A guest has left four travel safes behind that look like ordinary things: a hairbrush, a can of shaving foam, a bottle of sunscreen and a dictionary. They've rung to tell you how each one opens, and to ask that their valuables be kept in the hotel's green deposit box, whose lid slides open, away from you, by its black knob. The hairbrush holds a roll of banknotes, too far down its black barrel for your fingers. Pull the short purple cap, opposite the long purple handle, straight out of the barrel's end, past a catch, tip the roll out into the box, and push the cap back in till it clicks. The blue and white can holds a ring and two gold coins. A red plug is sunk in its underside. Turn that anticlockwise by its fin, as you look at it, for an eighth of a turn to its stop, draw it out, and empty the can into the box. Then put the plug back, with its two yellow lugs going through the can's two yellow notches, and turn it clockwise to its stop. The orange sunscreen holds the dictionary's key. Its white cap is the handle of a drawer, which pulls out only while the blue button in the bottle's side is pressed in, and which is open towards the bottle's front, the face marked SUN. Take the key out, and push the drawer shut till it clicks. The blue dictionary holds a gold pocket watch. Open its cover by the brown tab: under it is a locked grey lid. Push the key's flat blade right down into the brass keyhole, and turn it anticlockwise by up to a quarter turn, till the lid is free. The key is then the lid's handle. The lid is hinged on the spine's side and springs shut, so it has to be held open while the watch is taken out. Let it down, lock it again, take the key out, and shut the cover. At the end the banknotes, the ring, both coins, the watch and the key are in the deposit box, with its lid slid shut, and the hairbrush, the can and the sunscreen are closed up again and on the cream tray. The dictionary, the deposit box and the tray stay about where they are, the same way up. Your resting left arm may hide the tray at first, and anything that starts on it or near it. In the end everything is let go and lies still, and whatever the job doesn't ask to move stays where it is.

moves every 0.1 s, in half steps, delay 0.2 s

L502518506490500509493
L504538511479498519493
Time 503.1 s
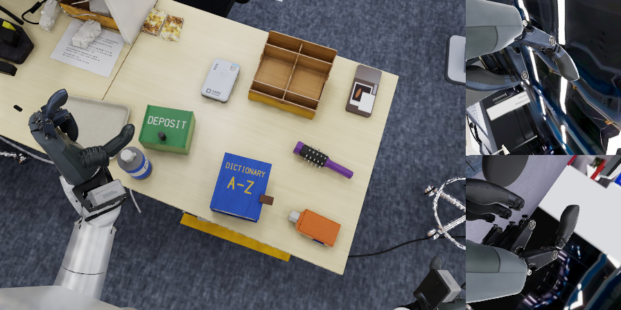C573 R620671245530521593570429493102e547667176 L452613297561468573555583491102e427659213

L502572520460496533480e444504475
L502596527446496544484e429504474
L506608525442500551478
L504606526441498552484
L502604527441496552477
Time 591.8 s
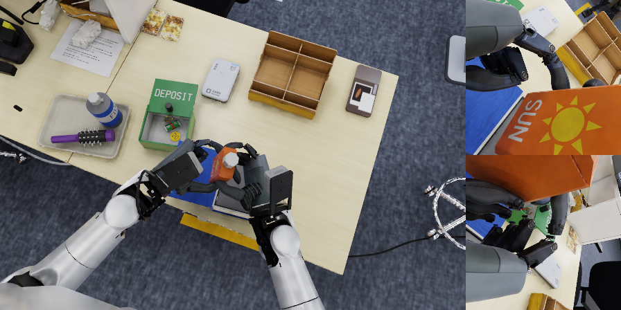C573 R499659290406469515516500599066e545664199 L495666291593532484483500402059e410661226

R502502499e528504508
R508504500
R510504499 L494498502
R512504498 L490496503
R514504498499502498500 L464488507503498510490
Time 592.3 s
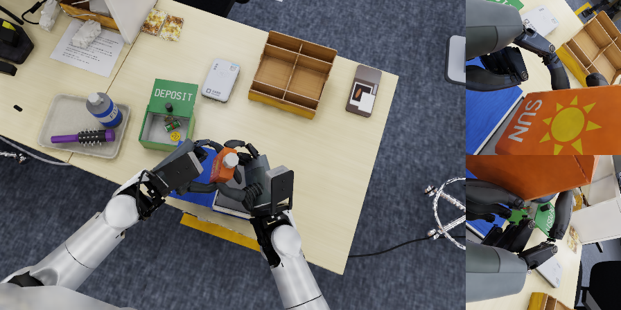C573 R499660290406469515516500599074e548664199 L495666291593532484483500402059e409661226

R511504496501502496500e532504503 L442484509505498517490
R505504496500502492500e535504504 L440488510511498528490
R504504499498500488500 L450496509511498536490
R502502499498500488500 L461500508513498544490
R498502499500502485500 L465502509517498547490
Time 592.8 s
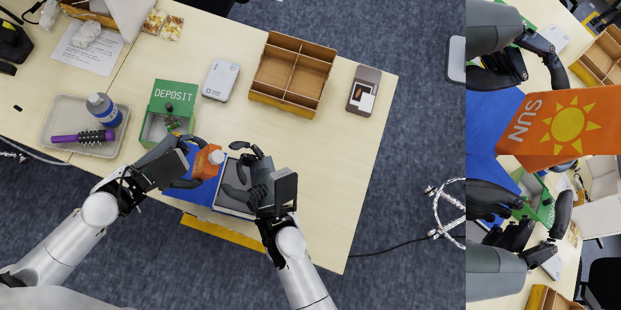C573 R502660290405473516517499599074e552665199 L485664293587547487484502401059e402661227

R495502497500502481500 L473502506517498549490
R495502497500502479500 L475506508518498551490
R495500497499502477495 L477506507518500551490e545510484
R494500495501502475495e534498508 L475506508518498551490e586518453
R494500495501502470489e537498512 L482506503511494543490
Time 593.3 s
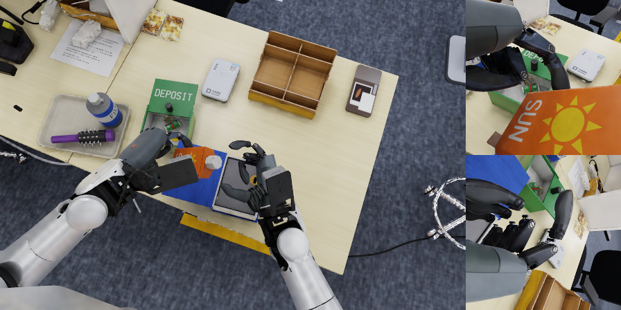C573 R501661290402487518518495598074e554665199 L477666294561579496484507402059e397659233

R495502497500504466490 L486504502512496540490
R495500497501504468487 L490500503508498527490
R492500494501502470492 L498498501504500513490
R494500495499502477494 Le528500483
R494500495498500486500 Le531500478
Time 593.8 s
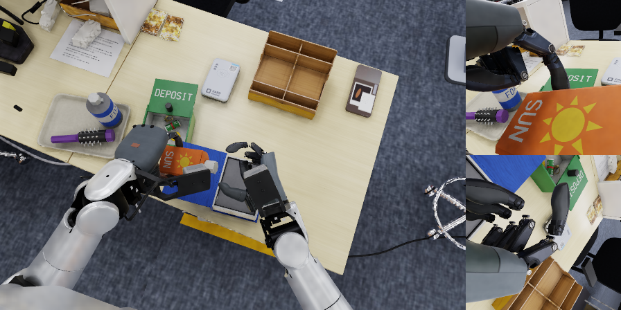C573 R500661290404518521519488597060e560665201 L472668296524597508481512403059e412661226

R496500495
R496502495
R496504495
R494504495
R494504495
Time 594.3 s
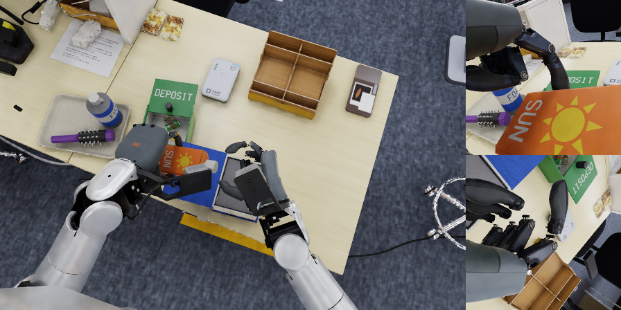C573 R500660290406527522519486597055e562664202 L472668296523597509481513403059e416661223

R499502496
hold
hold
hold
hold
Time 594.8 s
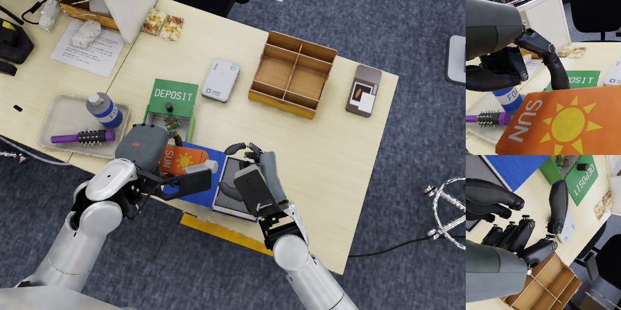C573 R499661290406527522519487597055e562664202 L472668296523597509481513403059e416661223

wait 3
R490504503502502499500
R480510504503504497500
R466514506
R459514508
R466508506
R478502505
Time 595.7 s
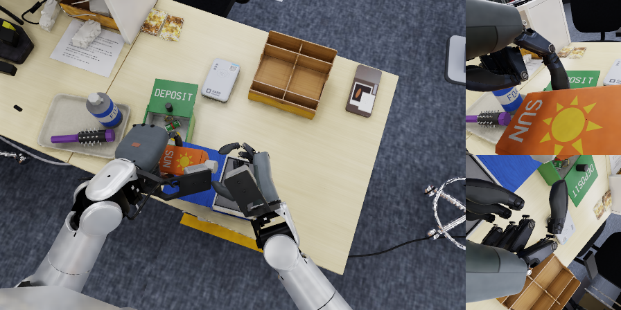C573 R495663291407528524520486597055e559664203 L472668296523597509481513403059e416661223

R490502503502500499460
R494502502502500499460
R498500501500500500474
R498500501499500498483
R498500501499500498483
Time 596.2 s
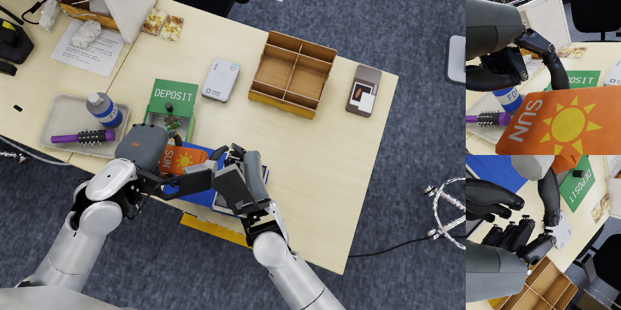C573 R492664291407527524520485597023e555663204 L472668296523597509481513403059e416661223

R500500500500500500483
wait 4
R506500498 L496500501
R511498496 L492502502
R525494494 L483506505
R535492491 L473510506e506500479
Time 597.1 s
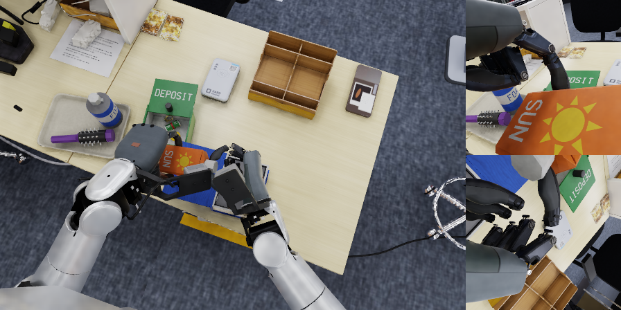C573 R492664291407528524520485597023e556663204 L472668296523597508481513403059e416661223

R539490490 L469510507e509500476
R537492491 L472510504
R529494493 L479508506
R520496496 L483506505
R512498498 L489504504
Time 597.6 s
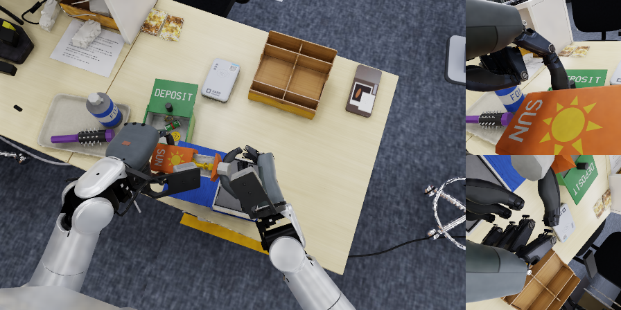C573 R499661289407528523520485597023e562664202 L467669297524597508481513403059e416661220

R506500500 L490504503
L492504502
L494502502e505500494
L494502502e507500496
L496502501
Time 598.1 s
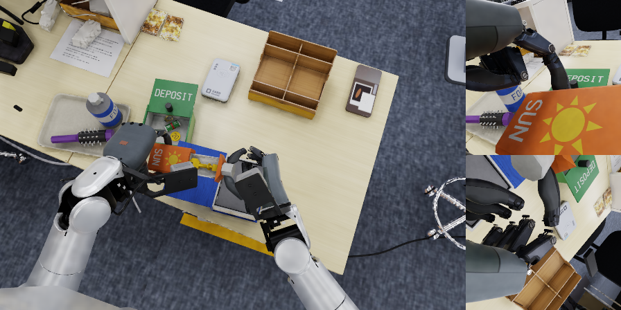C573 R501661289407528523520485597023e563665201 L465670297524597508481513403059e415661220

L496502501
hold
hold
hold
hold
hold
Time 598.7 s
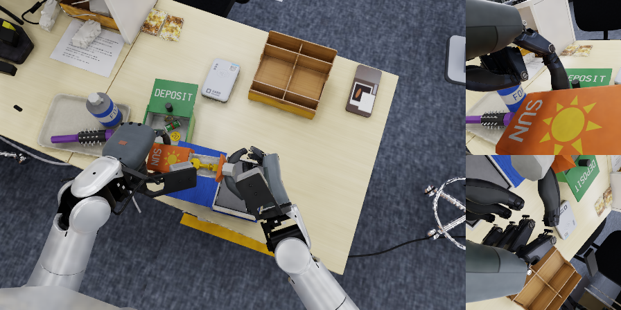C573 R501661289407528523520485597023e563665201 L465670298523597508481513403059e416661220

hold
R500500500500500500527
R500500500500500500527
R502500499500500500520
R499500498500500500505
R511496495
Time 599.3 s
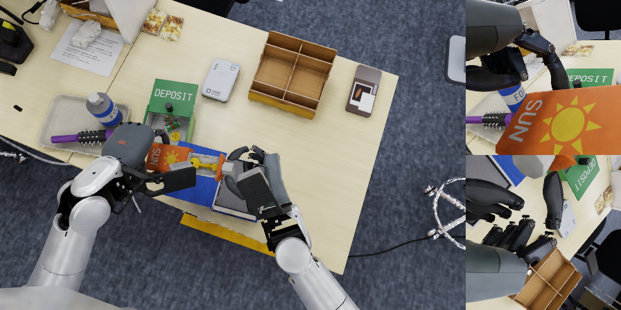C573 R501661289407528524520485597034e564665201 L464670298523597509481513403059e416661220

R522492491
R549498489496498487500 L525520513498500513490
R567504488494496473500 L547542525496502526490
R576518496493496450488 L565548534495504531490
R573532501492494431488 L569550540494502535490
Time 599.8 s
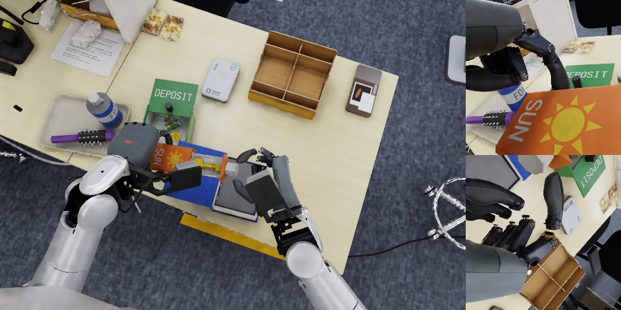C573 R507660287408533522518486597035e569664200 L467674299516599507481510402059e419661222

R572534503490492426484 L574546536495502533490
R573532505489492424489 L576540531497502526490
R571530506489492424500e528478525 L552544520498502515490
R571530506490492426500e452520494 L526548511
R561530502489494430500 L506536505
